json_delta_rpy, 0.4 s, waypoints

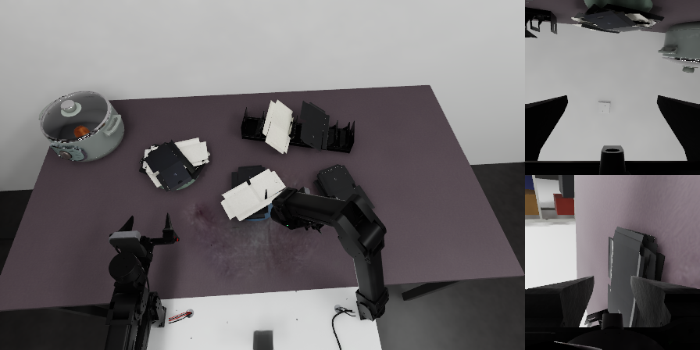R 285 -254 96, 32 -83 -45, -16 42 -89, 44. L 243 319 183, 99 0 -14, -1 100 -9, 106. Camera -97 -3 986, 51 -1 -86, -3 -100 -1

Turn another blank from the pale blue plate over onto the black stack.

{"right": {"position": {"x": 2.6, "y": 8.8, "z": -0.6}, "rotation": {"roll": 7.1, "pitch": -3.4, "yaw": -2.8}, "grip": 0.50}, "left": {"position": {"x": 0.0, "y": 0.1, "z": 0.1}}}
